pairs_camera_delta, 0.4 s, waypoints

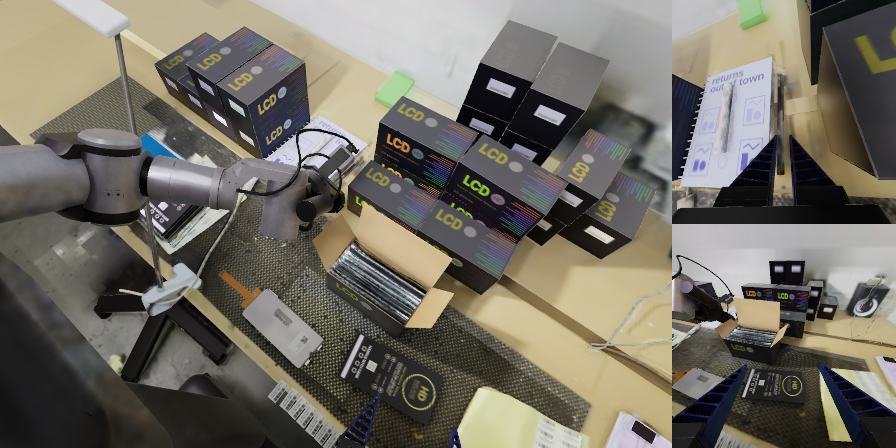R 104 257 483, 37 -65 67, 93 32 -20, 103. L -8 -91 873, 31 -21 93, 71 70 -8, 19. Camera 749, 0 -47 -88

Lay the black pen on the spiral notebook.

L: position x=-3 y=+2 z=+8 rotation rx=+0.2 ry=+0.1 rz=+0.2 grip=+1
